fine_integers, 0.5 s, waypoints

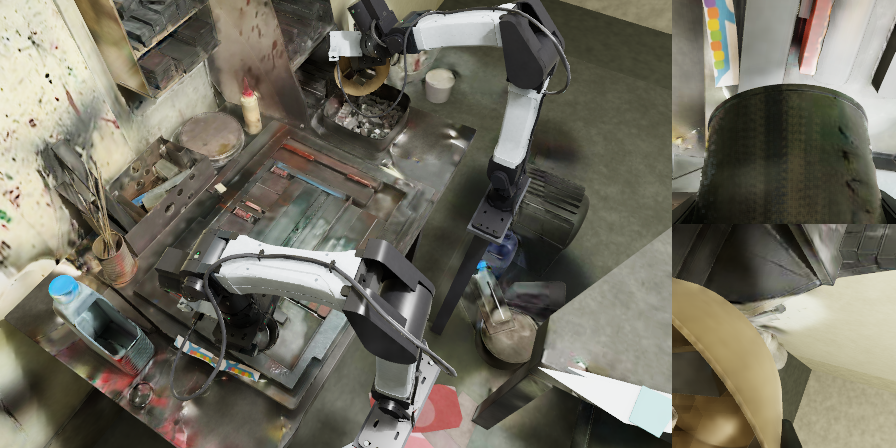R 453 -394 211, 59 -58 -57, 36 -44 82, 3. L 260 312 150, -12 -2 -99, 20 -98 0, 64. Camera -1 489 939, 28 -47 -84, -86 -51 0
45307,-39400,21055,20682,7890,4842,346,26032,31232,15012,31078,3088,-1916,6420

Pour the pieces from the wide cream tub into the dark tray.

41443,-38250,22223,16805,5982,5119,0,24028,42359,9076,27981,8660,-6690,2351
